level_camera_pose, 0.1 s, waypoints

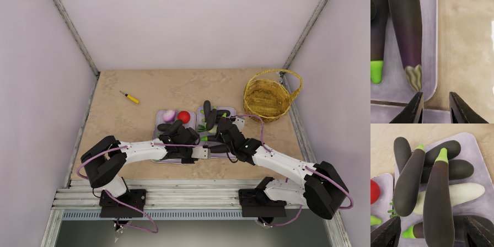R 170 832 438, -8 64 76, 92 35 -19, 61. L 46 896 340, 54 83 15, -6 22 -97, 28. Camera 954, -1 87 49, 100 1 0
R543708359492564576592535481061 L512724335554583515494522403028

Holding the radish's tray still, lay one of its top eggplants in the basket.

R543708360493564576592534480060 L513723336555582516494523403028
